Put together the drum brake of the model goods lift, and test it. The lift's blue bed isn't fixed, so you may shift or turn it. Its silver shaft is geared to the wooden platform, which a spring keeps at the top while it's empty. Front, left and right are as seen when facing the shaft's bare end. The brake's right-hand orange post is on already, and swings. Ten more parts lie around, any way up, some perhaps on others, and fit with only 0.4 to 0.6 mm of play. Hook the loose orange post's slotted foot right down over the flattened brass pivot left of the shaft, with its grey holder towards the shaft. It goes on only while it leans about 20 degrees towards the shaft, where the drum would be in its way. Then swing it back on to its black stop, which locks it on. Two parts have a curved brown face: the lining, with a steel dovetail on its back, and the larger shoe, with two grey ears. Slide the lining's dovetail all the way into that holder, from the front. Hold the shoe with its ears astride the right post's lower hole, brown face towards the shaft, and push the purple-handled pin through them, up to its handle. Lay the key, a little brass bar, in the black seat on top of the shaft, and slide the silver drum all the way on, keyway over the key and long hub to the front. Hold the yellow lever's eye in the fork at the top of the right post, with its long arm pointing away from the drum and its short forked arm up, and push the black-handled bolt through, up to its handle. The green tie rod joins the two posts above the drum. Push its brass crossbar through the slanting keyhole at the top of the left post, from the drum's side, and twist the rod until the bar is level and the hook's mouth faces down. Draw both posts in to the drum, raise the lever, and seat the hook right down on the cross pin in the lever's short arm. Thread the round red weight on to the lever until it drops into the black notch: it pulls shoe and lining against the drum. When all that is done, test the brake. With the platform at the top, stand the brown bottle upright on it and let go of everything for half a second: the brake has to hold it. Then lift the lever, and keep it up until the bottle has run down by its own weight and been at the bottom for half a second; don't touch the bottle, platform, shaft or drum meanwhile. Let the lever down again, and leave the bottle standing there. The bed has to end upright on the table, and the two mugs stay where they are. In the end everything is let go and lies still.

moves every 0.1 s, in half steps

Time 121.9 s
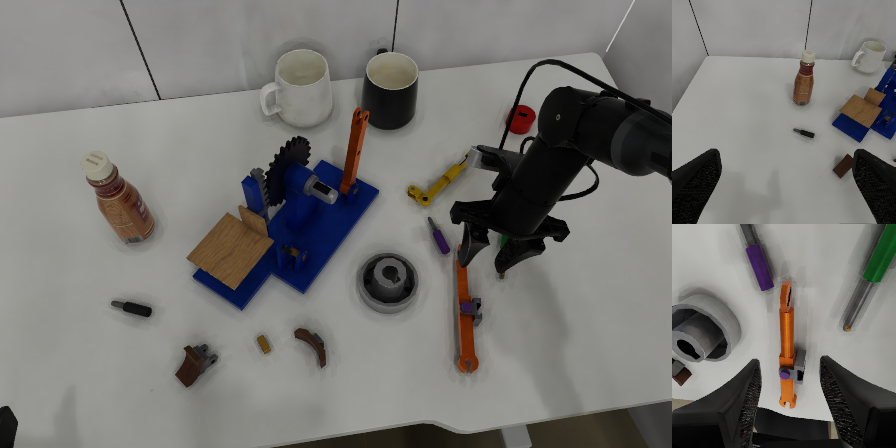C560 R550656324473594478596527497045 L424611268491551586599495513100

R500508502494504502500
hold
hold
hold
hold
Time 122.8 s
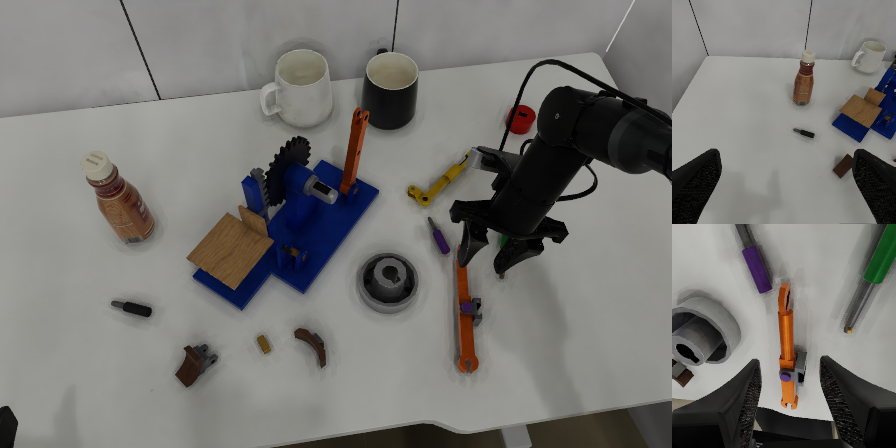C560 R550657325472593477596528495045 L424611268491551586599495513100

hold
R492518494502500500489
R486534491502498500489
R485544489502498500494
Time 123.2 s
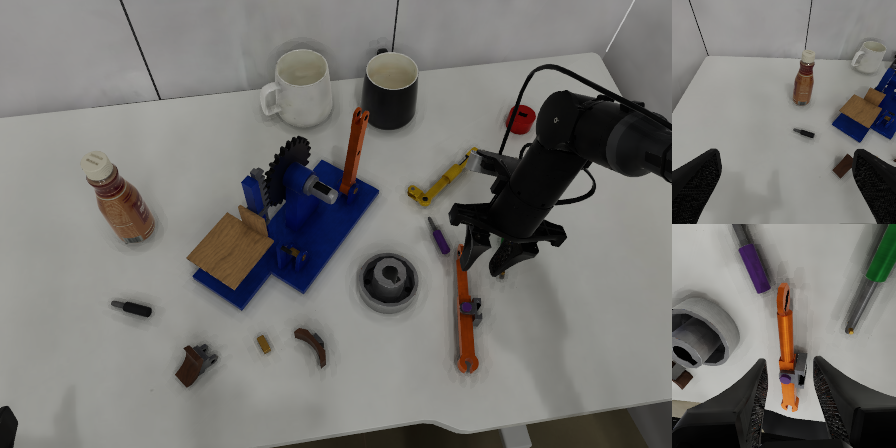C560 R550659324471593477596528494034 L424611268491551586599495513100

R485544489
R487538489
R489532489
R489528489
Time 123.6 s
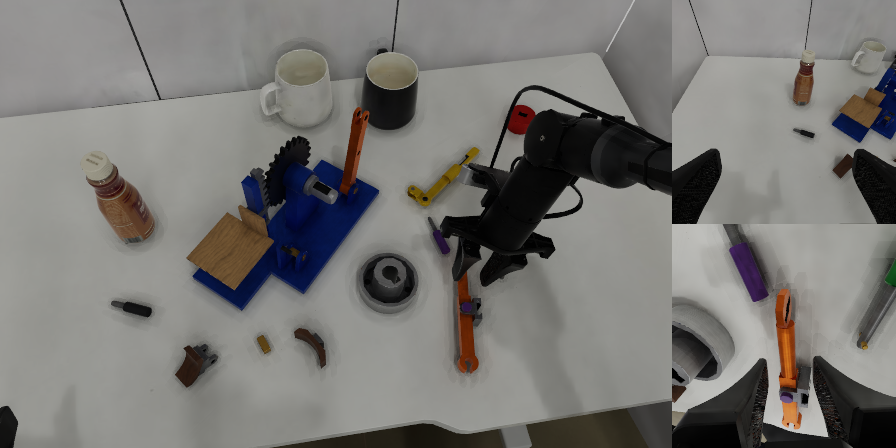C560 R548665323471593477596528493034 L424611268491551586599495513100

R490524491
R490522491
R492522492
R492522492
